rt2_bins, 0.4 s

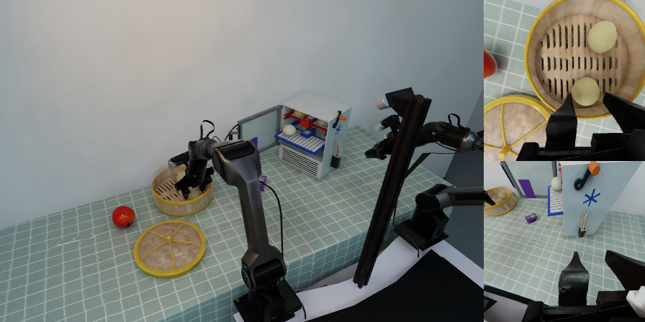R 224 -254 202, 72 19 -66, 26 -96 0, 52. L 450 323 71, 32 8 -94, 23 -97 0, 62. Camera -441 580 841, 73 -37 -58, -45 -89 0

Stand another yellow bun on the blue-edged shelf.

0 128 128 128 128 128 128 119 131 129 119 128 128 128 94
